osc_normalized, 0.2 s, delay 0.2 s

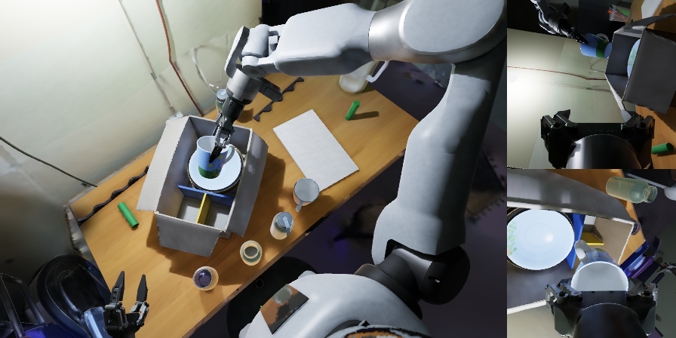R 474 -106 310, -8 65 -76, -72 49 49, 89. L 333 220 300, 78 -62 -6, -13 -7 -99, 89. Camera 147 11 963, 30 -25 -92, -63 -77 0

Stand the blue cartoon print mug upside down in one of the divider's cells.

[-0.058, 0.016, 0.018, 0.179, 0.118, -0.070, 0.07, 0.015, -0.028, 0.010, 0.149, -0.021, -0.108, -0.76]
